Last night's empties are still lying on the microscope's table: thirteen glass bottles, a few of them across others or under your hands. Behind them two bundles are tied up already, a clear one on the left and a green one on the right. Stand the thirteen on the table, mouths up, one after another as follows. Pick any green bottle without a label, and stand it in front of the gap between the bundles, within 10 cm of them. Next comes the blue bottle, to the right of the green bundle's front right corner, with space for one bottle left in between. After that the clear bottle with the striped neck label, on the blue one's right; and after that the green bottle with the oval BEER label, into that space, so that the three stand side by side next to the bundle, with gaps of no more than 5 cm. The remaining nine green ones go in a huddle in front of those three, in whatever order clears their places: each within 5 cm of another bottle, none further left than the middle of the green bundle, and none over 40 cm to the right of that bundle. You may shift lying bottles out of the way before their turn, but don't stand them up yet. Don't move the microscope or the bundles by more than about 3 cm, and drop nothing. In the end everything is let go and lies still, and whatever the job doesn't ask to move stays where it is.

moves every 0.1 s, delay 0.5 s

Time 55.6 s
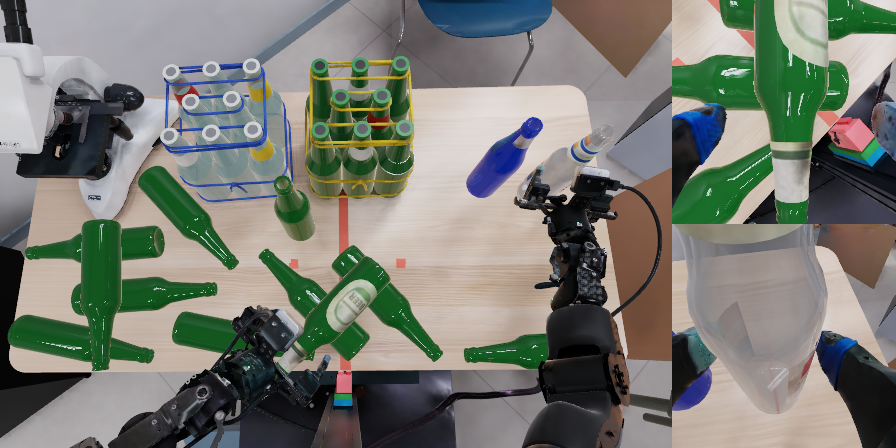C576 R600689322514543589599500485063e573636235 L489683247556572540571483431092e419626197

R498500501
R498500501
hold
hold
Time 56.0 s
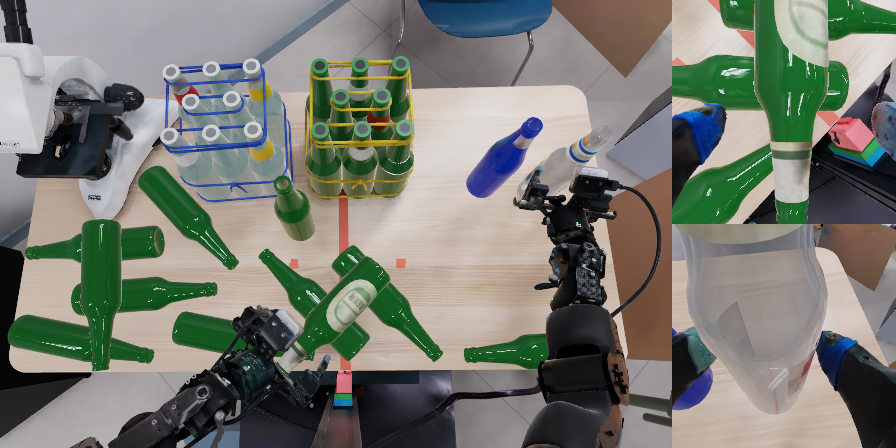C576 R600689322513542590599500486063e573636235 L489683247556572540571483431092e419626197

hold
R501500499500501500524
R501500500500501500524
R500501499500500500519
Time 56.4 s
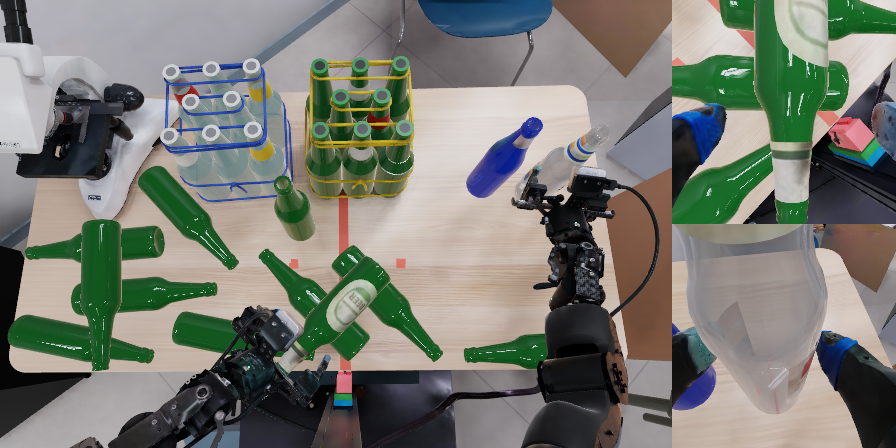C576 R599689322512542590599500487063e573636235 L489683247556572540571483431092e419626197

R502502498
R501502498
R501502498
hold
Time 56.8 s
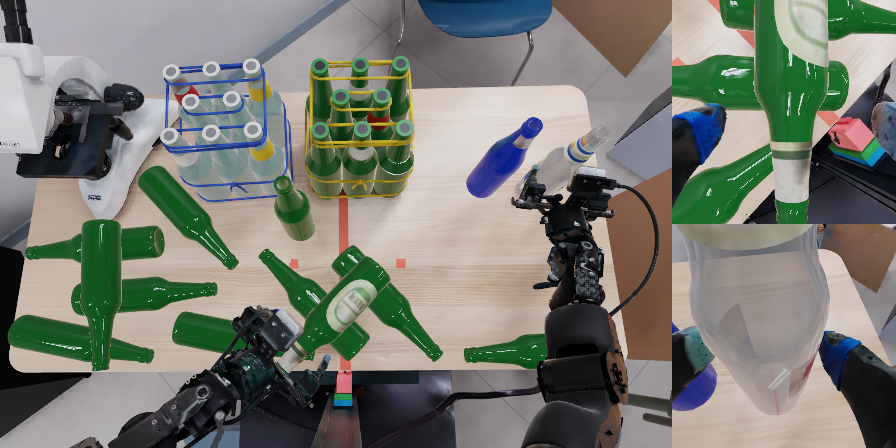C576 R598688323512541591599500487082e573636235 L489683247556572540571483431092e419626197

R499496489 L508512506
R497491479 L516523512
R497491480 L515521510
R492490478502496497500 L515521511
R488489471503494494500 L518525513
R491493476502495494500 L513519509
